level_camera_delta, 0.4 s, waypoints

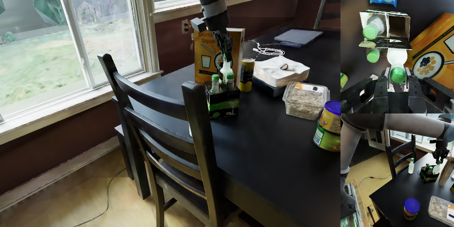R 186 264 788, 30 95 5, -17 0 99, 24. Camera 482, -4 53 84, 100 8 0

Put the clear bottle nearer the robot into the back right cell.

R500551499500500500476
